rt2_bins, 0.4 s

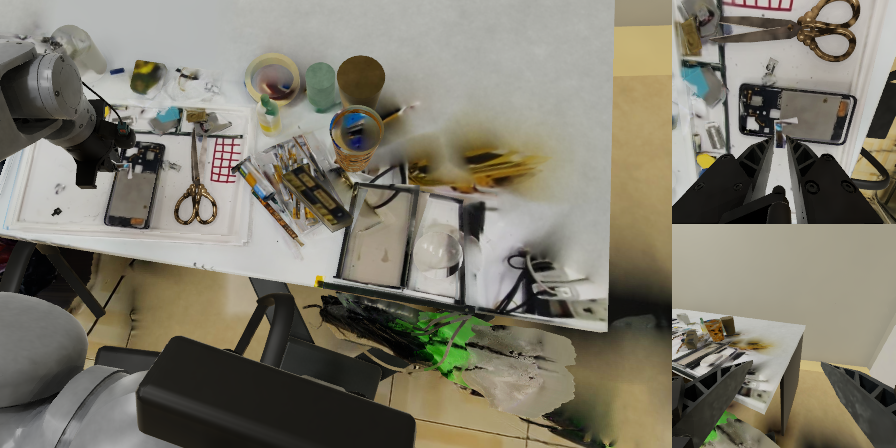R 250 -506 223, 85 45 -27, 47 -88 0, 78. L 285 444 48, 0 0 -100, -95 -32 0, 14. Camera 96 -15 864, 25 8 -97, 31 -95 0

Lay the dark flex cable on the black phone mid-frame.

0 128 128 128 128 128 128 0 128 124 112 129 128 128 255
